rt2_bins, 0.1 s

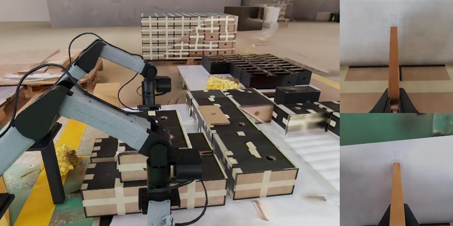R 453 -241 79, -1 0 -100, -100 -1 1, 9. L 438 262 113, 1 -39 -92, 100 3 0, 9. Camera 436 -736 613, 8 91 -41, 100 -9 0

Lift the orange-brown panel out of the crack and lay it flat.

0 128 117 128 128 128 128 255 128 140 128 128 128 128 255
